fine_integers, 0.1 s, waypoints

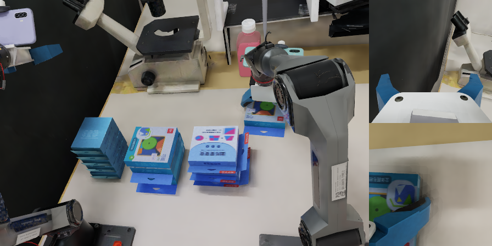R 437 -171 13, 43 -5 -90, -11 -99 0, 118. L 350 409 323, 84 25 -49, 31 -95 4, 128. Camera -256 -188 761, 62 26 -74, 16 -97 -21
43670,-17079,1326,30312,-1718,6868,11763,34996,40899,32264,-25715,-4343,-15196,12768

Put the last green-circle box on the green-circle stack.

43116,-17008,8966,30687,653,6865,7938,34964,40856,32296,-25708,-4337,-15206,12794
